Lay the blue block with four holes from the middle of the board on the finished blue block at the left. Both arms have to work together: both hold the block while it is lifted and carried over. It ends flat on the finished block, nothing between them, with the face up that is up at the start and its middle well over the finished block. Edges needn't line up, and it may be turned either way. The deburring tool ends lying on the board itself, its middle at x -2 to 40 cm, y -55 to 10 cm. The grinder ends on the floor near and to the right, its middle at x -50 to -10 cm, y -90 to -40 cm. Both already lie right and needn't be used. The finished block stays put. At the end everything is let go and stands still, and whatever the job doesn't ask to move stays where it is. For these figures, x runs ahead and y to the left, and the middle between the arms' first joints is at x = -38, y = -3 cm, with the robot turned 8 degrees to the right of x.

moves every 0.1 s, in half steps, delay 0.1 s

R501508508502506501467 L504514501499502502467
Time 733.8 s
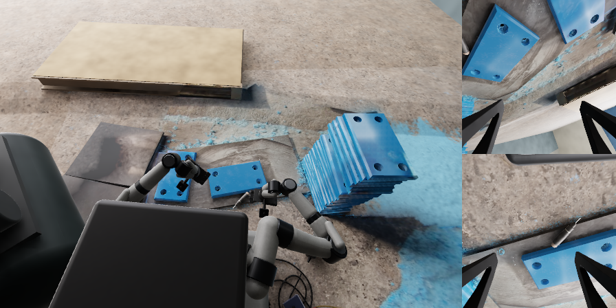C556 R541776358498600501401497511089e595719291 L461743389506583556422470554089e394718324

R503514520502512504467 L508526503497504505467
R507532542501526508480e494510508 L518558506493510510480
R510542561505536511500e491516513 L525576510494514515500e531518525
R517550583506546512500 L541600512489520519500e549530535
R514552601508552516500 L547610514488524521500
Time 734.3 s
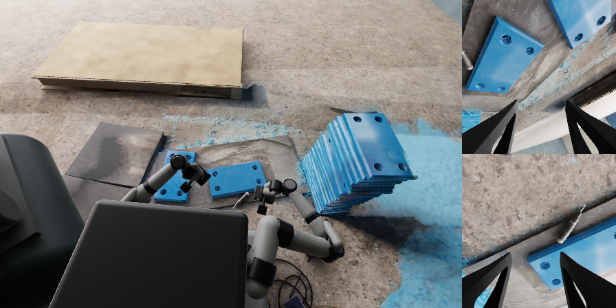C556 R543783366494600503405493530055e593723293 L464757390503586551429466562055e399722328

R514560608506554519500 L553618518488524521500
R508560606508552520500e456560537 L555618512488524521500
R509562605509554519500e452554539 L552614517489524522500
R510558606510554517500 L553618516488526521500e577484548
R507562593509554519500 L548614515488526521500
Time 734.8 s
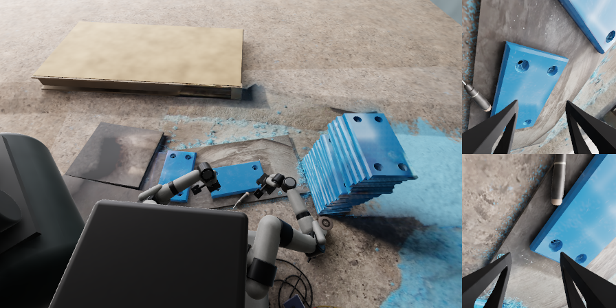C556 R549798389485598513428481566055e584737299 L474786393494591541450462578055e413727336

R504564584509554519500 L541602522489524522500
R503560564508548516500 L535578527494520518500
R502558546505542513500 L530562524497520515500
R496548527505534511500 L524548515495518511500
R498544513503528510500 L520540510496514509500e579484510
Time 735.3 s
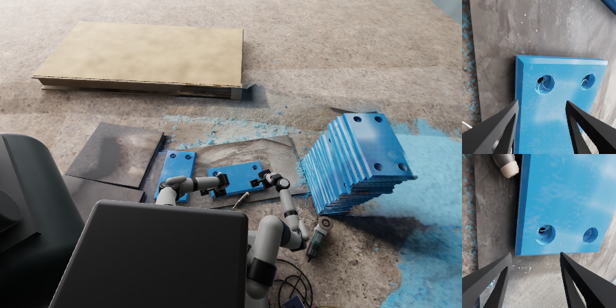C556 R552814408482595526468469589055e571749306 L482815394483593532474465590055e437717348

R498530506504520508500 L513524509498508506500
R504522505502514504500 L512514504498506503500
R502510504502508501500 L506508502
R501502506 L503504500e510492500
R501498506 Le504492501
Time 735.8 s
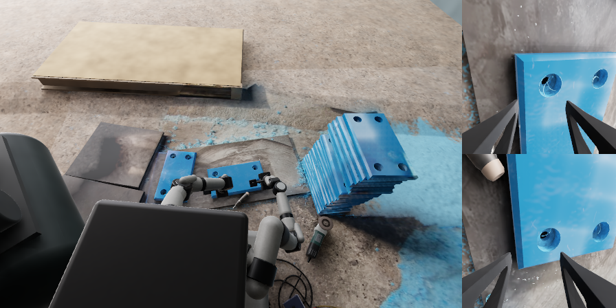C556 R551820409481594529480467592055e567753305 L484820396481593531481466592055e448715349

R501498506
R501498506 L501498506
R501498506 L499500504
L499500504
L498498503
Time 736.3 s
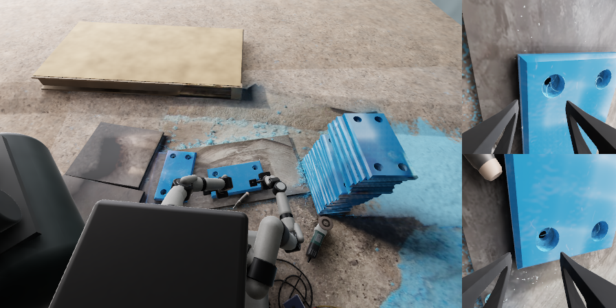C556 R551820409481594530481466592055e567753305 L484820395481593530482466592055e449715349

hold
hold
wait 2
R500508500 L501510498
R498516499 L502516501
R497530498 L500528503
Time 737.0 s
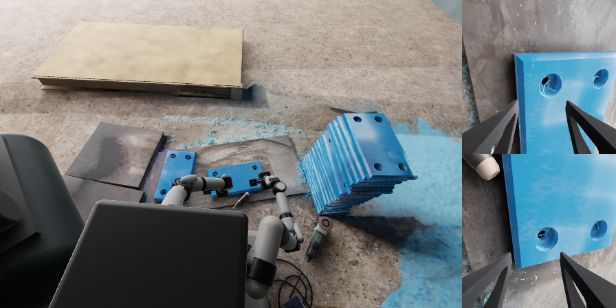C556 R552821410482593531482466592055e566753306 L484820397481593532482465592055e450715349

R492538497 L505540496e536512494
R492536497 L506542492e539510494
R488530499 L508532496
R489522502 L512524497
R489518502 L506522495
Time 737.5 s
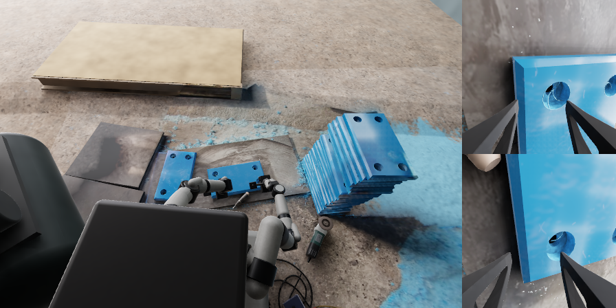C556 R553830409482594531483466593055e564754307 L484828398481593532481464592055e456718348

R490516500 L501524491e525504493
R500500500500500500500 L500500500500500500500
R500500500 L500500500500500500500
L491506496
L490504493
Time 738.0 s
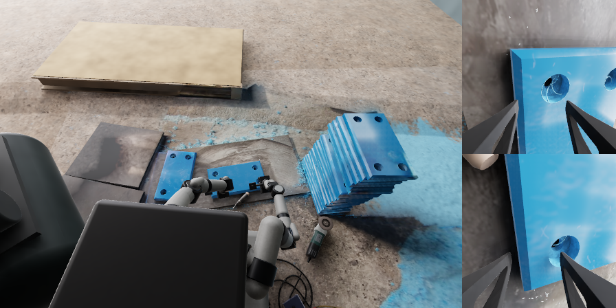C556 R552832409482593531483466593055e562754308 L485828398482593532482465592055e458717348

L498500496e500496500
L498500499
hold
hold
hold
